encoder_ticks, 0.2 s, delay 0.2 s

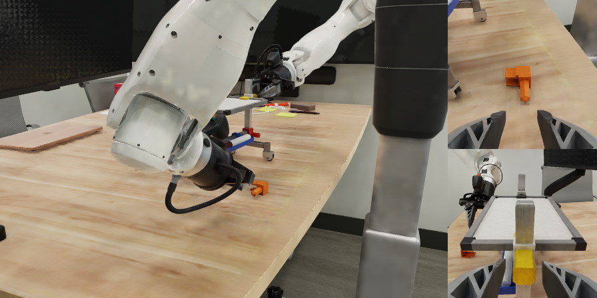R joints -10 -23 -31 -106 63 -27 29, 346 -52 161, 15 96 -22, 99 -16 1, 29. L joints -3 -22 61 -74 -56 -53 -61, 259 296 48, -19 -81 -55, -97 24 -1, 26. Camera 28 880 294, 39 -88 -27, -91 -40 0
1935,1786,1698,847,2765,1739,2379,29,2010,1794,2740,1207,1407,1450,1348,26

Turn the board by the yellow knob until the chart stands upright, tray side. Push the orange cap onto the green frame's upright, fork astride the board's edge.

1933,1768,1702,857,2786,1750,2388,29,2094,1805,2670,1155,1478,1494,1448,30
